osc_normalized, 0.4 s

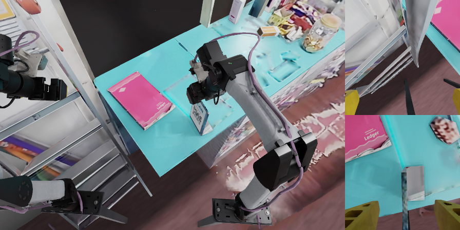R 352 -135 221, 34 17 -93, 45 -89 0, 56. L 274 357 300, 46 -1 -89, 2 -100 2, 94. Camera -90 -42 827, 50 1 -86, 5 -100 2

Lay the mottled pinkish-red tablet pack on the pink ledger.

[0.233, -0.056, 0.092, 0.005, -0.005, 0.110, -0.50, 0.000, 0.000, 0.000, 0.000, 0.000, 0.000, -1.00]
